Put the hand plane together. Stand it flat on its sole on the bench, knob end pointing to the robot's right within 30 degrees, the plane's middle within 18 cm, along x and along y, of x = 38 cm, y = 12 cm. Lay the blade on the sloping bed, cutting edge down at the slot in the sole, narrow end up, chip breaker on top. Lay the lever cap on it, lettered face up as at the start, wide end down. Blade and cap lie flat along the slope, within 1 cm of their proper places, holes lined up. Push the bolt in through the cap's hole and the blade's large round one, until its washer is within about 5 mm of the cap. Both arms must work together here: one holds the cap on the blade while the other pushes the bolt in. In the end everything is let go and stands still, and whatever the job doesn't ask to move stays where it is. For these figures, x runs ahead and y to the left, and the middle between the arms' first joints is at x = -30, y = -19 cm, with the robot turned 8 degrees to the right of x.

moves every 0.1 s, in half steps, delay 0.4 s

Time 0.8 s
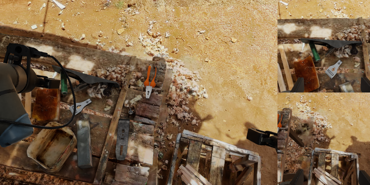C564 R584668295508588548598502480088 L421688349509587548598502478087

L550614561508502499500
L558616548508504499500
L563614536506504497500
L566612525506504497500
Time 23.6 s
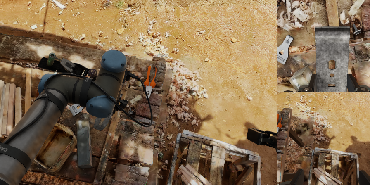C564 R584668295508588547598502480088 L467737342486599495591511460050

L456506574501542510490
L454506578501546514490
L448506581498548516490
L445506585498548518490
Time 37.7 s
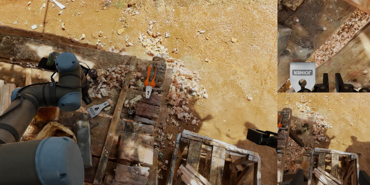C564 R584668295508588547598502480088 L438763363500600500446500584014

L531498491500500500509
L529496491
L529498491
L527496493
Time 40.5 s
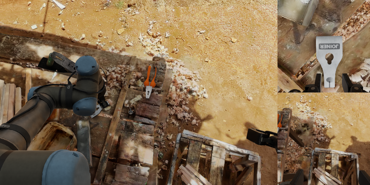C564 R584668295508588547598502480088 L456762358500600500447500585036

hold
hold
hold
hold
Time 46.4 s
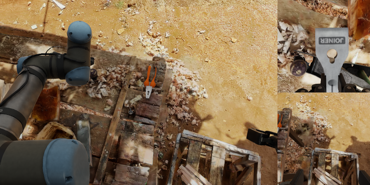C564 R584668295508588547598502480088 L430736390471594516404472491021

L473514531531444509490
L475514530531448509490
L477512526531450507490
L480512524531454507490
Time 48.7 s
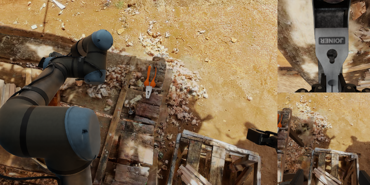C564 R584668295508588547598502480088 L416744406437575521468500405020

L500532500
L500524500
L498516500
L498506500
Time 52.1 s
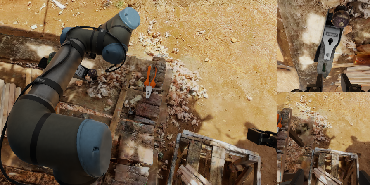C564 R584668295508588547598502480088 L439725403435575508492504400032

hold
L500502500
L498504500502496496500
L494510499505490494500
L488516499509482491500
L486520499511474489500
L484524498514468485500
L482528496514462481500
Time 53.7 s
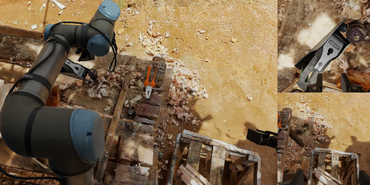C564 R584668295508588547598502480088 L432735402451587496541519411032

L478526498514422481500
L478524498512422481500
L480520498508420483500
L482516500506418482500
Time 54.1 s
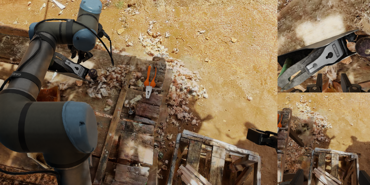C564 R584668295508588547598502480088 L428741402467594489577519439032

L482512502504418482500
L481510504502418482500
L481506506498422484500
L483504506495422485500
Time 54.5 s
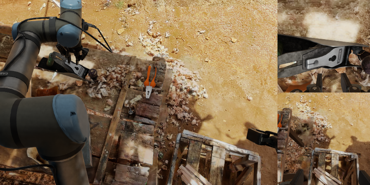C564 R584668295508588547598502480088 L424745402486598484598512485032

L483500506493426485500
L481498508493428485500
L483496510491434487500
L483496508491438487500
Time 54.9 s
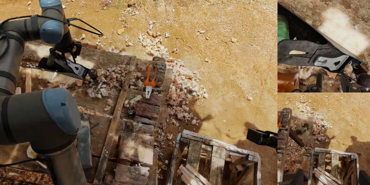C564 R584668295508588547598502480088 L420746403505598482594502535032

L485494509489444489500
L485492509489448489500
L487492509489456491500
L487494507491462491500
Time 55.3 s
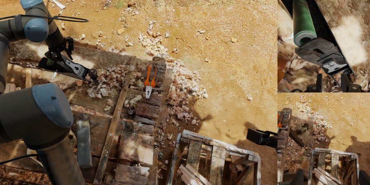C564 R584668295508588547598502480088 L417746404521596483570497572032

L491496505493472493500
L494496503495478493500
L498496502496488496500
L498498500498494498500
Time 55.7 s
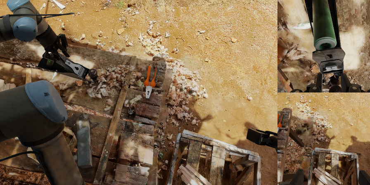C564 R584668295508588547598502480088 L414745406532594486544499590032

hold
hold
hold
hold
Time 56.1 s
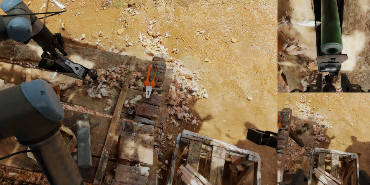C564 R584668295508588547598502480088 L413744407537592487533500595032

R500502504
R494504518
R488510537502498498500
R482518559504496496500
R474526576506494497500
R467534591506494497500
R456542602508492497500
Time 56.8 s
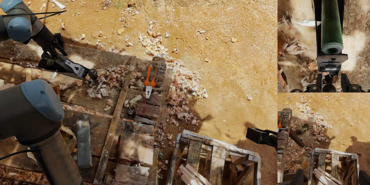C564 R584668297508588548598502480088 L413744407537592487532500595032

R447548611509492495500
R436558616511490495500
R426566621511490495500
R416574618513490495500
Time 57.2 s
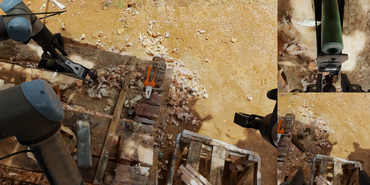C564 R579673310508585551599501484088 L413744407537592487532500595032

R406580615513490495500
R399588607513488495500
R392596598514488497500
R385602587514488497500
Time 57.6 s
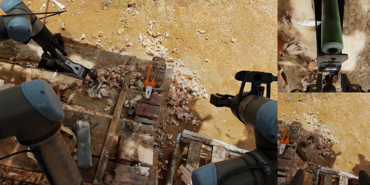C564 R567683331507581558599499490088 L413744407537592487532500595032

R380604572516488498500
R380606558514488497500
R381606542516488500500
R384608531514488501500
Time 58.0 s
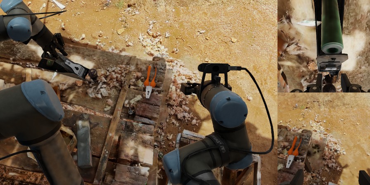C564 R549698351505576565600497497088 L413744407537592487532500595032

R388604515514488501500
R395600502514490501500
R402596490514490501500
R413590481514490503500
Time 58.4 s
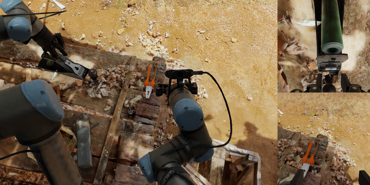C564 R525719362499568573600496505088 L413744407537592487532500595032

R422584474512490503500
R431574469512492503500
R439568466512492503500
R449560465510492503500
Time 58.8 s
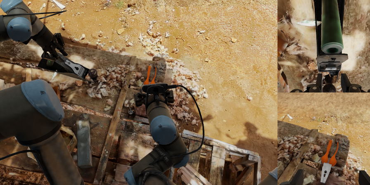C564 R509735361494562578599497510088 L413744407537592487532500595032

R459552464508492503500
R467542467508494503500
R473534471508496505500
R480528476506496503500
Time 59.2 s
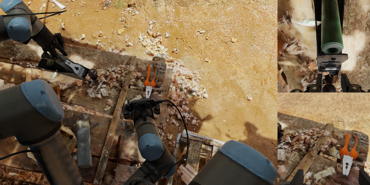C564 R497747356488556582599498516088 L413744407537592487532500595032

R486520482
R493514487
R497506494
hold
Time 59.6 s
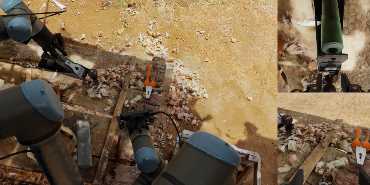C564 R491755350484551584598500519088 L413744407537592487532500595032

hold
hold
hold
R498508502502504502460 L502508498
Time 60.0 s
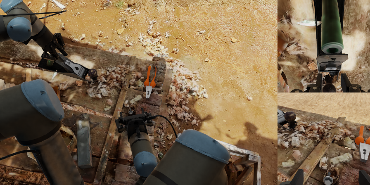C564 R489757348483550585598499520088 L413744407537592487532500595032

R498514502502508502460 L506514499
R496518502502510500460 L508518499
R498512502500508500464 L506512499
R498512502500506500479 L504514498
R498512502502506500488 L504514498
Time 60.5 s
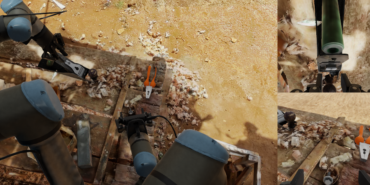C564 R489757348484550585598500519079 L413745406537592487532500595032

R496512502502506500500 L506514501
R496510502502508500500 L506514499
R498508502500506500500 L504512498
R498508500 L502510498
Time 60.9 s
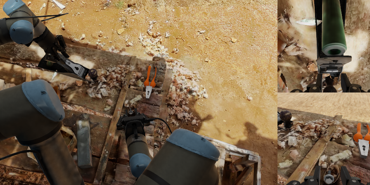C564 R489760349488550586599500514036 L415747406537592487532500595032

R500506502 L502510500
R500504502 L504508500
R500502502 L504510500
R498502500 L504510498
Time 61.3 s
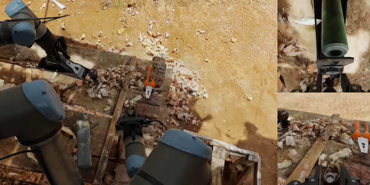C564 R488761349491549587600500510035 L415749406537592487532500595032

L502510500
R498502500 L502510500
R500502500 L502508500
L504510500
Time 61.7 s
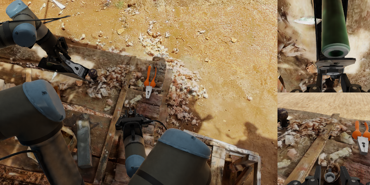C564 R488762349492549587600500510035 L416750405537592487532500595032

R500502500 L504510498
L502508500
L502508500
L502506502
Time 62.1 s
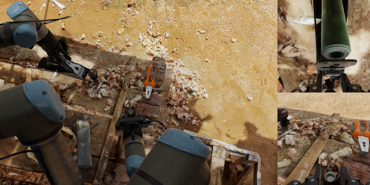C564 R488762349492549587600500510035 L416751405537592487532500595032

L502508500
L502510500
L502510498
L502508500
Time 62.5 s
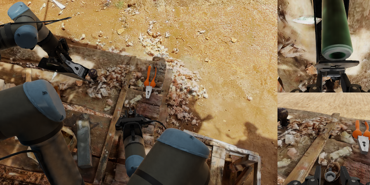C564 R488763349492549587600500510035 L417752405537592487532500595032

L502506500
hold
L500502502500500500482
L498502502500500500482
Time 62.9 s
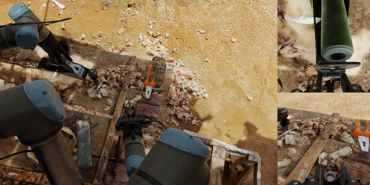C564 R488763349492549587600500510035 L417752405537592487532500595032

L498500502500500500482
L498502500500500500494
L500502500500500500494
L500502500500500500494
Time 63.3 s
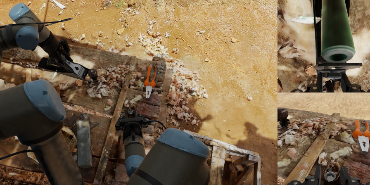C564 R488763349492549587600500510035 L417753405537592487532500595026

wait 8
R499510506500504500500 L498500500
R499518510 L498500500502500502490
R501526514500506500500 L498498500503500506490
R503526512500506500500 L496498502503500508490
R503520510 L494496501503500510490
R501512506 L494496501503500508490
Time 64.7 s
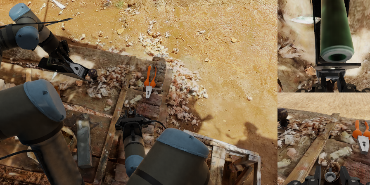C564 R488764350493549587600500508035 L417753405537592487532500595020

R500506502 L492496501503500510490
R502504502 L494496501503500508490
L492496501503500510490
L492494501503500508490
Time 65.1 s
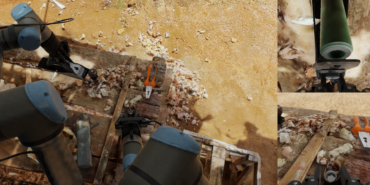C564 R488767351495549587600500506035 L417753405533594489532500595020

R500500500500500500475 L492494501503500510490
R500500500500500500475 L494494501503498508490
R500488500500498500476 L496496500503498506490
R500476500500496500491
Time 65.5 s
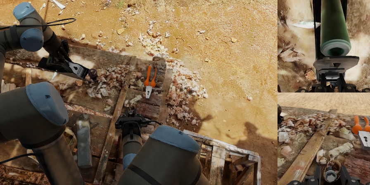C564 R488768352495549587600500505035 L416752405527596491532500595020

R500466502500496500491
R500468502498496500491 L498498500500500502490
R500468502498492500490 L498500500
R502468502498486500490 L500500500
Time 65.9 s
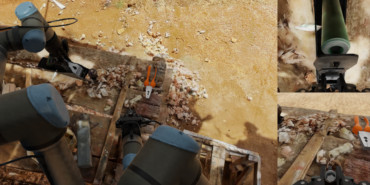C564 R488766352494549587600500506020 L415752406523597493532500595020

R502470504498484500490 L502500500
R502472504498486500490 L502502500
R500476504498488500490 L502502500502500502490
R500478502498488498490
